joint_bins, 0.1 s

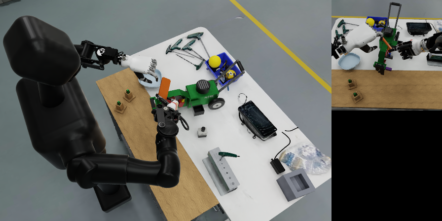R joints 75 -28 5 94 3 -25 -32, 401 19 253, 8 99 -14, 70 -16 -70, 54, tips -41 116 188, -41 187 202, -47 126 145, -65 132 133, -87 137 128. L joints -17 34 -60 -113 137 -5 -5, 392 78 308, 24 -64 -73, 52 -56 65, 30, tips 36 105 196, 39 170 208, 41 119 149, 61 124 139, 84 127 136. Camera 92 -569 1270, 24 44 -86, 87 -49 0

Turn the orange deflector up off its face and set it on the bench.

128 128 128 128 128 128 128 19 128 128 128 128 128 128 128 128 128 128 128 128 128 128 128 121 127 132 128 135 123 129 68 128 128 128 128 128 128 128 128 128 128 128 128 128 128 128
